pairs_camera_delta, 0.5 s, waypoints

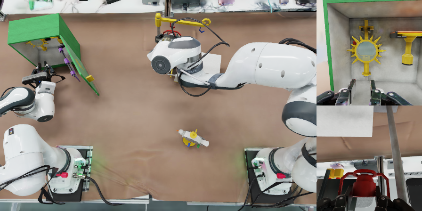R 66 -340 921, 17 -58 80, -98 -16 9, 40. L -663 -238 1091, -28 -88 39, 96 -27 7, 27. Camera 1051, -2 -32 -95

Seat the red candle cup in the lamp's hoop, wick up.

R: position x=+2 y=+5 z=+13 rotation rx=+0.6 ry=-0.7 rz=-0.2 grip=-40 | L: position x=+0 y=+0 z=-1 rotation rx=+0.0 ry=+0.2 rz=+0.1 grip=-1
